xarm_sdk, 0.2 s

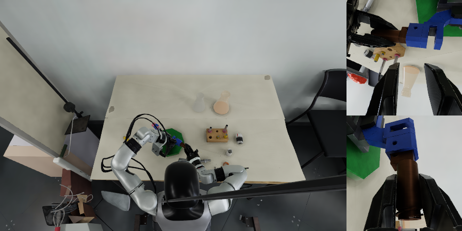R 298 -36 105, 91 40 -13, 21 -17 96, 22. L 305 31 178, 27 -51 -82, 71 68 -19, 27. Camera -96 17 1053, 53 1 -85, -3 -100 -3
right.set_servo_cartesian([298.0, -36.1, 104.6, 97.5, -13.8, 112.0])
right.set_gripper_position(229)
left.set_servo_cartesian([304.6, 31.5, 177.9, -166.9, 32.9, 140.7])
left.set_gripper_position(274)

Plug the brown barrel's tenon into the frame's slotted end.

right.set_servo_cartesian([303.8, -30.0, 105.7, 98.1, -13.6, 111.4])
right.set_gripper_position(0)
left.set_servo_cartesian([304.5, 31.5, 178.0, -166.9, 32.8, 140.6])
left.set_gripper_position(291)
